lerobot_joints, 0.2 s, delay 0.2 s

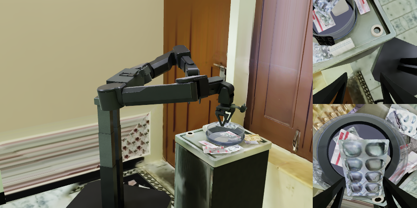R joints -100 -1 101 -67 -119 -80 72, 630 17 95, 1 -6 -100, -25 -97 5, 63. L joints 111 -62 -107 127 99 -3 -54, 446 153 140, 20 -48 -85, -92 -39 0, 54. Torso joints 140. Base. Camera 790 -1680 804, -28 90 -34, 96 29 0
{"right_j1.pos": -99.8, "right_j2.pos": -0.8, "right_j3.pos": 100.6, "right_j4.pos": -66.7, "right_j5.pos": -119.0, "right_j6.pos": -79.8, "right_j7.pos": 72.1, "right_grip.pos": 63, "left_j1.pos": 111.0, "left_j2.pos": -61.8, "left_j3.pos": -106.6, "left_j4.pos": 127.0, "left_j5.pos": 99.0, "left_j6.pos": -3.5, "left_j7.pos": -54.1, "left_grip.pos": 54, "t1.pos": 140.0, "forward.pos": 0.0, "left.pos": 0.0, "turn_left.pos": 0.0}

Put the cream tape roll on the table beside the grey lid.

{"right_j1.pos": -99.6, "right_j2.pos": -3.5, "right_j3.pos": 100.6, "right_j4.pos": -63.0, "right_j5.pos": -119.2, "right_j6.pos": -81.3, "right_j7.pos": 72.6, "right_grip.pos": 58, "left_j1.pos": 111.0, "left_j2.pos": -64.7, "left_j3.pos": -106.5, "left_j4.pos": 127.1, "left_j5.pos": 98.7, "left_j6.pos": -5.3, "left_j7.pos": -53.3, "left_grip.pos": 53, "t1.pos": 140.0, "forward.pos": 0.0, "left.pos": 0.0, "turn_left.pos": 0.0}
